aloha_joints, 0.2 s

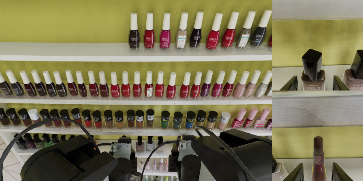R joints 17 141 40 87 17 4, 460 -158 -76, 97 0 -23, 0 -100 0, 34. L joints -35 146 53 78 -33 -8, 459 44 -89, 98 -1 -22, -1 -100 -1, 42. Camera 66 -16 503, 77 3 -63, 2 -100 -1
[-0.607, 2.545, 0.925, 1.357, -0.574, -0.139, 0.42, 0.294, 2.467, 0.704, 1.514, 0.288, 0.066, 0.35]

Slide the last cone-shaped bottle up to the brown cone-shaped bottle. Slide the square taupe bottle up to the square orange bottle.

[-0.568, 2.545, 0.974, 1.307, -0.526, -0.138, 0.43, 0.264, 2.461, 0.776, 1.415, 0.249, 0.061, 0.35]
